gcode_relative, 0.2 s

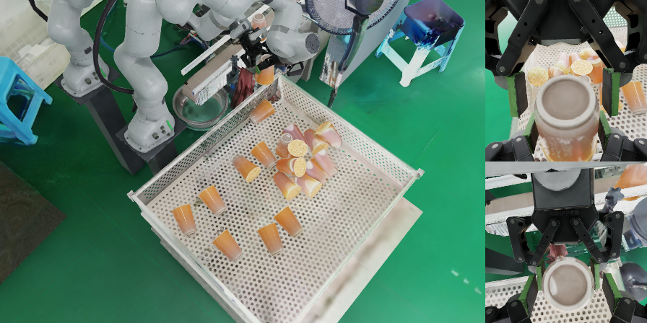R 461 -440 177, 10 62 -78, 98 -18 -1, 81. L 458 -443 142, -15 -85 -50, -99 16 1, 72. Camera -459 -1096 1399, 36 30 -88, 65 -76 0

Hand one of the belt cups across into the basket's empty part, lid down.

T1 G91 G1 X-0.5 Y0.4 Z-0.1 A0.0 B0.0 C0.0 S80.8
T2 G91 G1 X0.0 Y0.0 Z0.0 A0.0 B0.0 C0.0 S31.0
